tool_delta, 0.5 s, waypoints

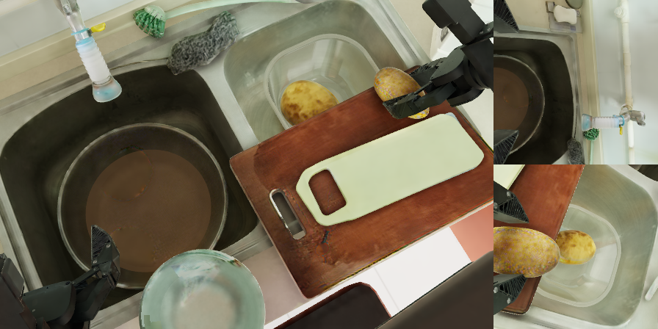R 255 769 371, -41 90 18, 63 14 76, 61. L -240 636 111, -24 58 78, 95 -2 31, 108. Camera 1015, 0 95 31, 100 0 0

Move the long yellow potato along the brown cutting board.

R501500501500500500539 L494500498496497500461
